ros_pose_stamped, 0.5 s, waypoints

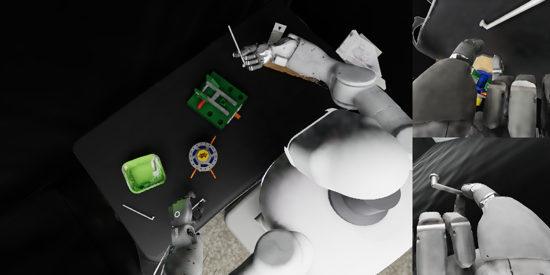R 556 -125 273, -4 73 68, -34 -65 68, 3, tips -37 -90 189, -36 -100 190, -22 -78 94, -2 -80 88, 17 -86 79. L 231 311 50, 4 -41 -91, 100 9 0, 26, tips -51 79 190, -50 114 190, -27 82 91, -7 83 86, 12 89 76. Camera 222 258 1208, 16 -11 -98, -59 -81 -1
right_pose: {position: {x: 0.5555, y: -0.1252, z: 0.2733}, orientation: {x: -0.086, y: 0.390, z: 0.904, w: 0.153}}
right_gripper: {position: 0.0029}
right_thumb: {thumb_x: -0.0367, thumb_y: -0.0904, thumb_z: 0.1894}
right_index: {index_x: -0.0363, index_y: -0.0997, index_z: 0.1899}
right_middle: {middle_x: -0.0224, middle_y: -0.0783, middle_z: 0.0941}
right_ring: {ring_x: -0.0023, ring_y: -0.0799, ring_z: 0.0884}
right_little: {little_x: 0.0167, little_y: -0.0855, little_z: 0.0787}
left_pose: {position: {x: 0.2306, y: 0.3111, z: 0.0502}, orientation: {x: 0.658, y: 0.723, z: -0.142, w: 0.154}}
left_gripper: {position: 0.0258}
left_thumb: {thumb_x: -0.0511, thumb_y: 0.0788, thumb_z: 0.1900}
left_index: {index_x: -0.0501, index_y: 0.1136, index_z: 0.1905}
left_middle: {middle_x: -0.0273, middle_y: 0.0819, middle_z: 0.0910}
left_ring: {ring_x: -0.0073, ring_y: 0.0833, ring_z: 0.0862}
left_little: {little_x: 0.0121, little_y: 0.0887, little_z: 0.0760}

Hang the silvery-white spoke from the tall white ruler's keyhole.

right_pose: {position: {x: 0.5771, y: -0.1449, z: 0.3086}, orientation: {x: 0.047, y: 0.183, z: 0.948, w: 0.258}}
right_gripper: {position: 0.0000}
right_thumb: {thumb_x: -0.0367, thumb_y: -0.0903, thumb_z: 0.1894}
right_index: {index_x: -0.0364, index_y: -0.0998, index_z: 0.1900}
left_pose: {position: {x: 0.2306, y: 0.3112, z: 0.0501}, orientation: {x: 0.658, y: 0.723, z: -0.142, w: 0.155}}
left_gripper: {position: 0.0280}
left_thumb: {thumb_x: -0.0511, thumb_y: 0.0790, thumb_z: 0.1900}
left_index: {index_x: -0.0499, index_y: 0.1132, index_z: 0.1904}
